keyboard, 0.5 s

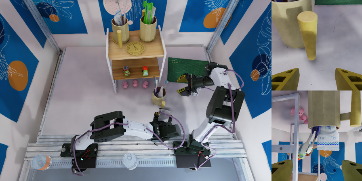R 242 785 480, -83 54 14, -17 -1 -99, 62. L 154 898 349, 22 49 85, 97 -5 -23, 44. Camera 960, -1 87 50, 100 1 0

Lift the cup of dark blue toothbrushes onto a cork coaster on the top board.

R> x1
